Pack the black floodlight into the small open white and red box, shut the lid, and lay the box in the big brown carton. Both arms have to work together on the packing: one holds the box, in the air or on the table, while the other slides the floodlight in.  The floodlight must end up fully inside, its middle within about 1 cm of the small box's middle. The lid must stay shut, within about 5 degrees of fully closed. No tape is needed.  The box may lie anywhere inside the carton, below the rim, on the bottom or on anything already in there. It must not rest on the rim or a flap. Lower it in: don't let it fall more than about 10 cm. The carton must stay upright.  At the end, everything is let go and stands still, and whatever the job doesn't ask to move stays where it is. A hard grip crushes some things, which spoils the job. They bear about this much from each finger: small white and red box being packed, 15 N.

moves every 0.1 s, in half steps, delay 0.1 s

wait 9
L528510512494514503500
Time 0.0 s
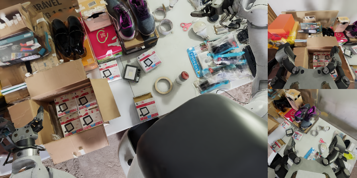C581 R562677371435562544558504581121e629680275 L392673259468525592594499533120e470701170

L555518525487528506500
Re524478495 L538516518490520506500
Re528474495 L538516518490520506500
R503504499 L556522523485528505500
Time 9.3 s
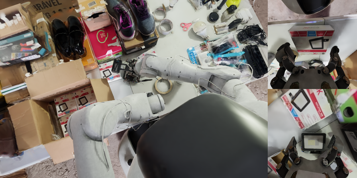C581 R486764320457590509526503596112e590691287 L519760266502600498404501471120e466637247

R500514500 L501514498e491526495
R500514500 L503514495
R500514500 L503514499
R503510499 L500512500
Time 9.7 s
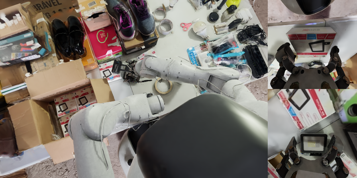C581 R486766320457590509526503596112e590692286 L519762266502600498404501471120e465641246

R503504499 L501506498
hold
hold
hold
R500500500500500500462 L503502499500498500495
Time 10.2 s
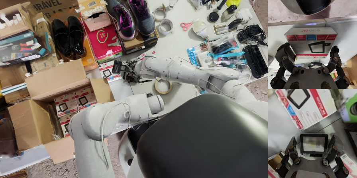C581 R486767320457590509526504596112e589692286 L519763266502600498404501471120e466642246

R500500500500500500462 L500502500500498500495
R500500500500500500474 L500500500500500500490
R500500500500500500476 L500500500500500500490
R500500500500500500476 L500500500500500500495
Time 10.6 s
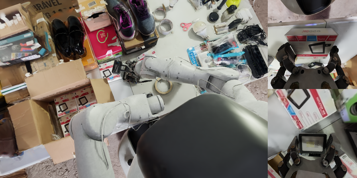C581 R486767320457590509526503596099e589692286 L519764265502600498404501471118e466642246

R500500500500500500476 L500500500500500500495
R500500493 L500490500500500500495
R499500486 L500482500500502500505
R500500477 L494478499500512500500
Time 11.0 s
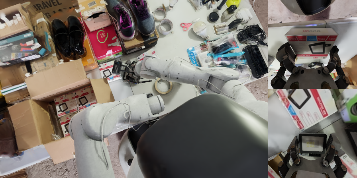C581 R486767319457590509526504596099e590692286 L519763265502600498404501471118e466641246

R503500471 L488480493500522500500
R502500469 L482490487499530502500
R502500469 L478496485501536503500e493484500
R500500468 L479498484502538501500e489490498
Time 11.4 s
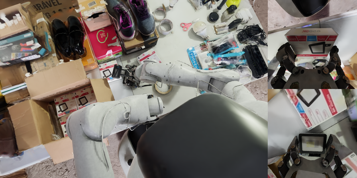C581 R486767313457590509526503596099e591693284 L517760263501600497401501489118e466636247

R502500469 L483500481498536499500
R502500469 L480500482499536502500
R502500469 L478498485501538503500e489490498
R502498473 L480498482499538502500e481496496
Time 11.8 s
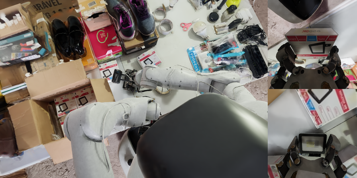C581 R486767307457590509526503596099e592694282 L514760258501600498401501516118e465633247

R501498478 L483500481498534499500
R501500491 L484500479498536499500
L478500483501538503500
R499498502500502500514 L478500483501538503500e484496495
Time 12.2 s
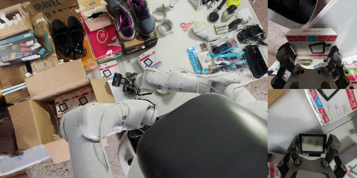C581 R486767303457590508526504596099e593695281 L511760254501600497409502542118e464631246

R499498502500502500511 L479498481499538502500e475502495
R499500502500500500509 L484502479498534499500
L486504480498536499500
R507500500501500505500 L479506484499536502500
